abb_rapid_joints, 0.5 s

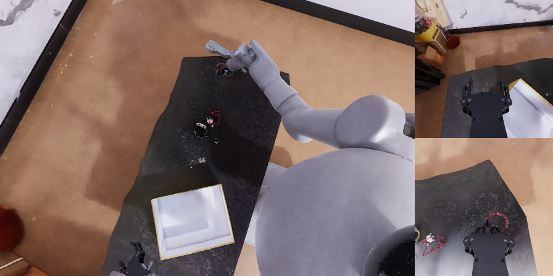R joints 11 17 36 -59 -29 43 39, 408 -540 75, 44 -9 -90, -21 -98 0, 7. L joints 15 27 -4 -105 -21 36 -9, 458 324 228, 80 -11 -59, -15 -99 -2, 69. Camera 287 -37 1021, 6 -17 -98, -94 -35 0
T_ROB_R: MoveAbsJ [11.2,17.2,35.6,-58.8,-29.1,43.1,39.3], vmax, fine, tool0;
T_ROB_R: g_MoveTo 6.9;
T_ROB_L: MoveAbsJ [15.5,27.5,-4.3,-104.9,-20.8,36.2,-9.2], vmax, fine, tool0;
T_ROB_L: g_MoveTo 69.4;

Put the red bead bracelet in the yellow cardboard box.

T_ROB_R: MoveAbsJ [-2.6,9.3,25.8,-83.2,-32.8,48.9,46.6], vmax, fine, tool0;
T_ROB_R: g_MoveTo 0.0;
